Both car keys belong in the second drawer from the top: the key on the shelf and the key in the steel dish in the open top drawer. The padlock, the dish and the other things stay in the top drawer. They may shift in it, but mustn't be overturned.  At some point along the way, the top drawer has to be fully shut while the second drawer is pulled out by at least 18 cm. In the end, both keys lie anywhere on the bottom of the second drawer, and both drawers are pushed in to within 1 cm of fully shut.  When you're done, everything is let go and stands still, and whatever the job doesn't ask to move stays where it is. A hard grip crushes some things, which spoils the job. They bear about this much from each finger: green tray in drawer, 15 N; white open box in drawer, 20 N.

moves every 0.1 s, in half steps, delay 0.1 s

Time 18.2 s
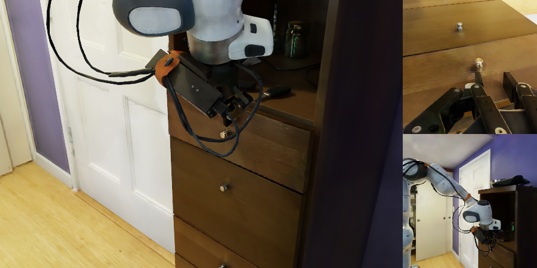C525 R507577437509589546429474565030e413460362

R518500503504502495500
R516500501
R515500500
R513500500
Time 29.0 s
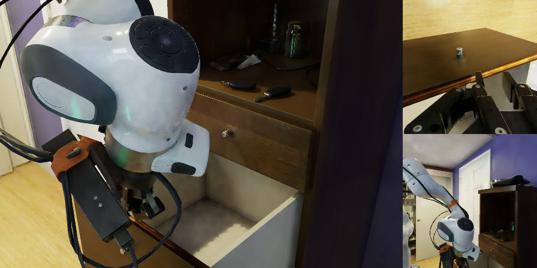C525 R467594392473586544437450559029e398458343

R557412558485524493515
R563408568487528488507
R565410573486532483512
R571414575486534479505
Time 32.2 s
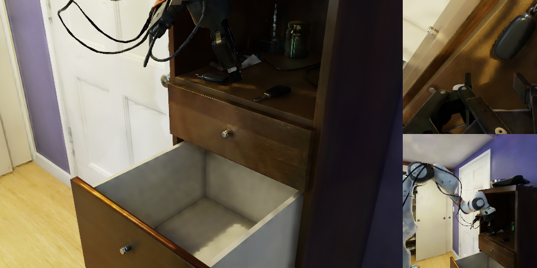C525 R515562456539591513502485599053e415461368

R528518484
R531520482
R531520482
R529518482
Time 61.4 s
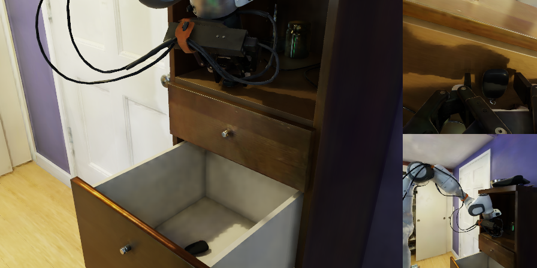C525 R513566457520591537409503541054e415462368

R493502515502494507500
R494500513502496507500
R497500510501496504500
R500500506
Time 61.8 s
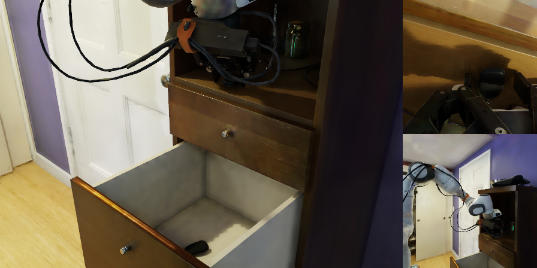C525 R513567458517591538408501540054e416462368

hold
hold
hold
hold
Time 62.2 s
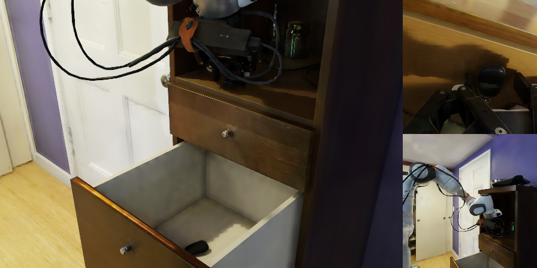C525 R513567459516591538408500539054e417462369

hold
hold
R501500498500500500460
R501500498500500500460
R500500500500500500460
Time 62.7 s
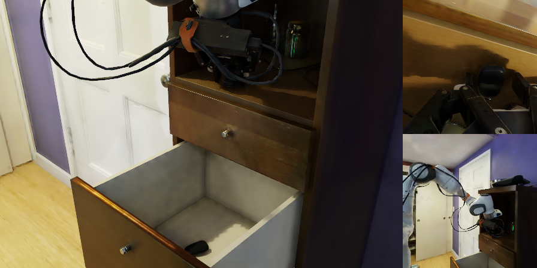C525 R513567459516591538408500539047e417462369

R498500499500500500460
R498500499500500500467
R498500499500500500467
R498500499500500500467
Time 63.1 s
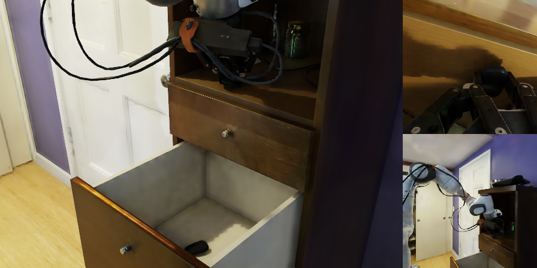C525 R513567459516591538408500539032e417462369

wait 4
R497488495
R495474490
R486460472499508502490
R478448457497516503490
R466454435494532505490
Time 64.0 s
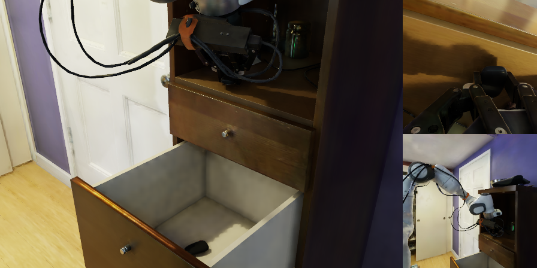C525 R512564458516591538408499540032e414461367

R456466415490542505490
R446480403487550507490
R444488398487552507490
R444490397487554507490
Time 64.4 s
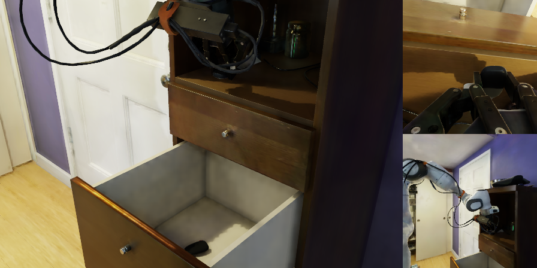C525 R507560448518593531419497558032e406459362

R444490398487554507490
R445492401488554505490
R446494403486552504490
R457512411486548504490
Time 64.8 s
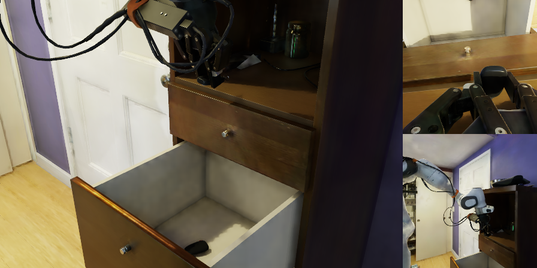C525 R500560437519596522434496575032e398458357

R467530418487544502490
R484556432489534503490
R495576444489526503490
R504570461492520500490
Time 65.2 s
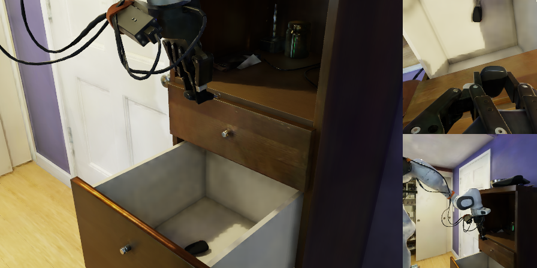C525 R495565427518597513450498586032e393458355

R516578476492514498490
R523584486494510498490
R526594489494510498490
R525572495497508497490
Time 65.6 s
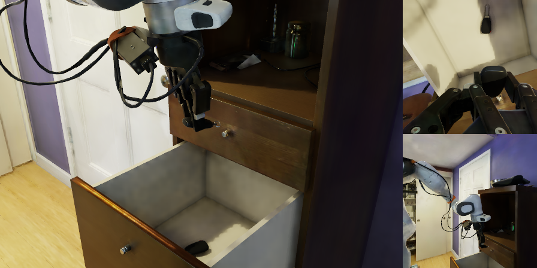C525 R495576422516598508455500589032e398458357

R525576495497506497490
R526578498497506497490
R526588496495506496490
R521568498497506497490
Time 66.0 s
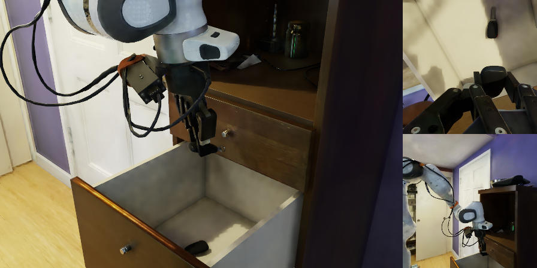C525 R498589420515599505458502591032e408459362

R522574503
R525578506499504497490
R530588505
R527568506
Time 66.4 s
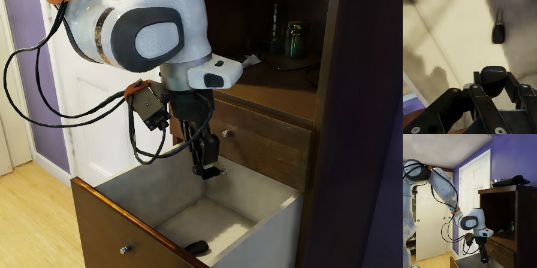C525 R499598419514599504459503591032e416461365

R529574509
R531578510
R530590512
R526572512
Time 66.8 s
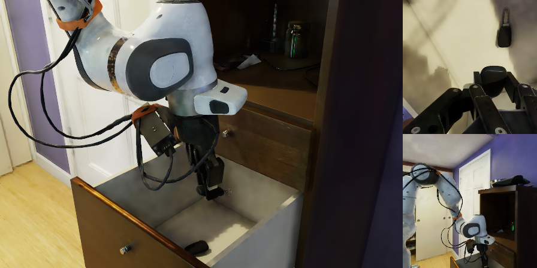C525 R501609419514599503459503591032e426465368

R522578515
R523580520
R525590520
R521572519
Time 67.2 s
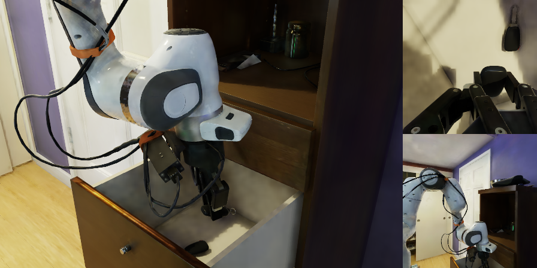C525 R504622419514599503459503591032e436471373

R521578519
R524582518
R524584518
R520572517
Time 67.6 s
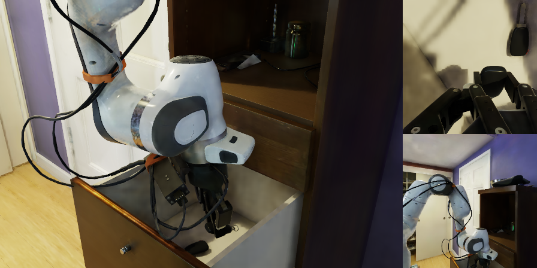C525 R505633419514599503460503591032e444478378

R518566516
R518556516
R516548516
R514542515
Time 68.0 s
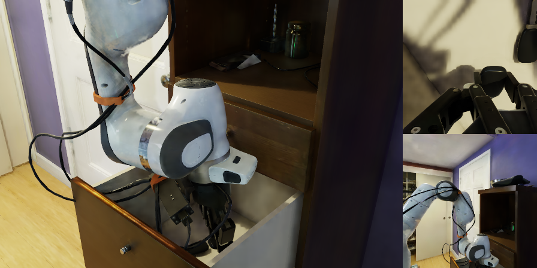C525 R507641419513599503460503592032e449484382

R512534514
R511530512
R511524512
R509524511
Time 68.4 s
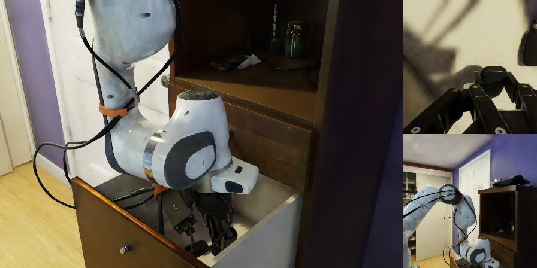C525 R508646420513599503460503592032e451488384

R509522511
R507522511
R507516511
R505510510
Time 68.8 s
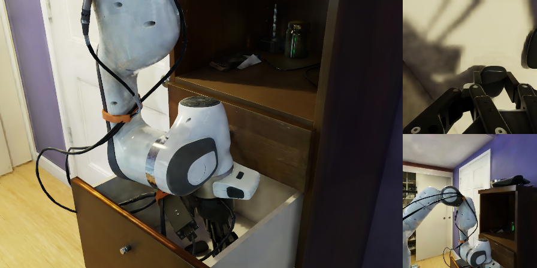C525 R509649420514599503460503592032e453491386

R505506512
R503502511
R503502511
R503502509
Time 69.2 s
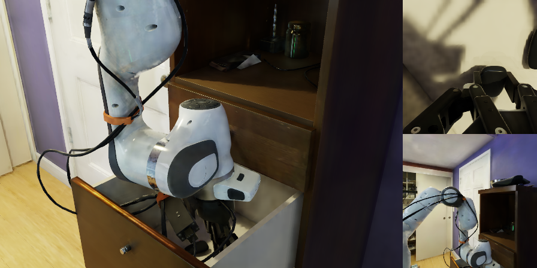C525 R509650420514599503460503591032e453491386

R502502507
R501502504
hold
hold
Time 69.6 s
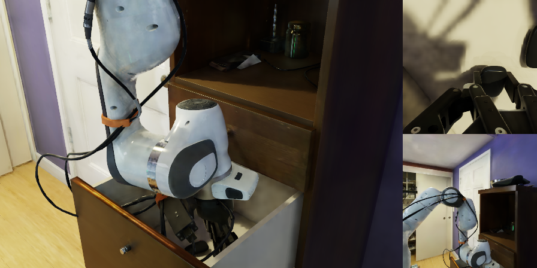C525 R509650421516599503460503591032e453492387

hold
hold
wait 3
R500500500500500500514
R500500500500500500514
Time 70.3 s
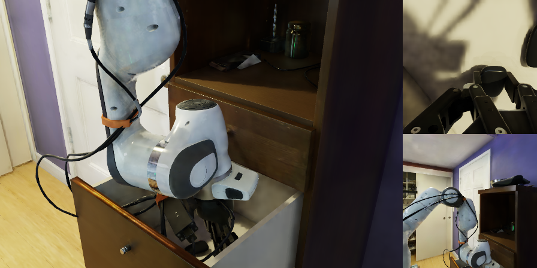C525 R509650421516599504460503591032e453492388

R500500500500500500514
R500500500500500500514
R500500500500500500506
hold
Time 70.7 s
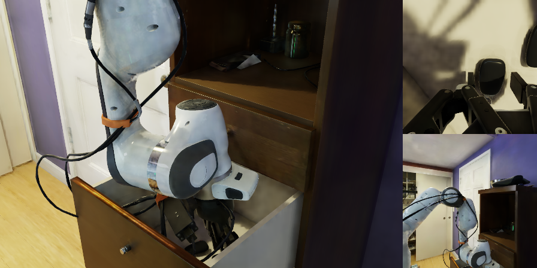C525 R509650421516599504460503591047e453492388

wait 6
R494468498
R488436498
R480392496
R468354490
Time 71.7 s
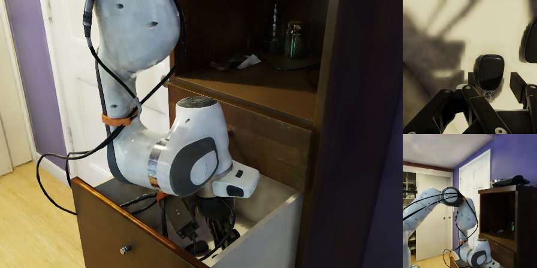C525 R510646423517598505460503591046e450488385

R457328482
R457362476496500505500
R453360470496500505500
R449362469496500505500
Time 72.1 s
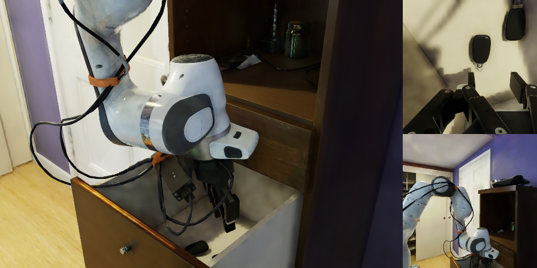C525 R509628424518598505461503592046e442477379

R446350471496498507500
R437348461496496507500
R427354452495494509500
R414386435494492511500
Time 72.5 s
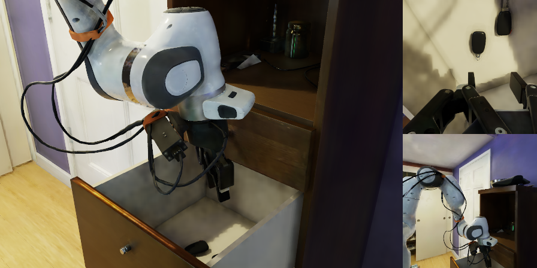C525 R505606422517599504461503592046e426466369

R404418426493490515500
R408446427493490515500
R408468425493490515492
R407480423495490517492
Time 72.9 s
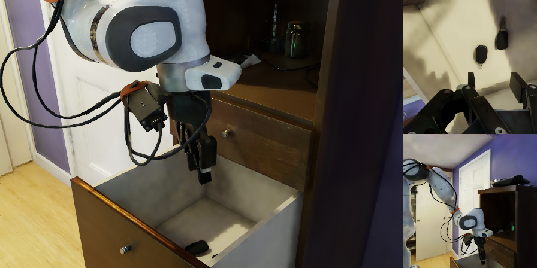C525 R496596415512599502458503591045e412460363

R404486419495490517495
R422488434496490513500
R422486434496490513500
R419488432497490516500
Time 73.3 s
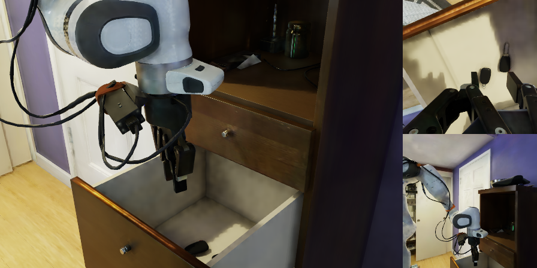C525 R486595406506600499454504589039e403458358

R410488428497490518500
R422488440498492514500
R420488441498490514492
R416492440500490515492
